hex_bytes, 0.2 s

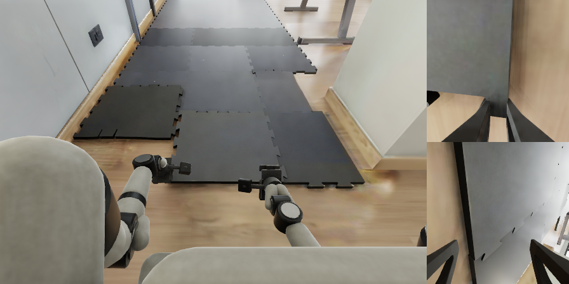R 190 654 454, 0 63 77, -1 -77 63, 74. L -185 723 492, 9 98 17, 1 17 -99, 15. Base. Camera 753, 0 71 70, 100 0 0

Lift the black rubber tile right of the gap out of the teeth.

8008008008008008002D280F7F67BA7FA7FB800FFF800800800
